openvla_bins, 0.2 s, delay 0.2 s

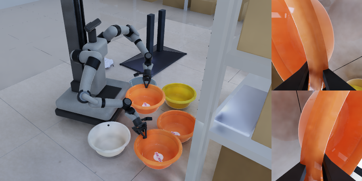R 59 307 1640, 44 90 0, 50 -24 -83, 17. L 85 -32 1988, -7 99 -12, 7 12 99, 16. Camera 1333, 0 -83 -56

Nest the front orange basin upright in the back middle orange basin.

128 125 126 128 128 128 0 129 128 127 128 128 128 0
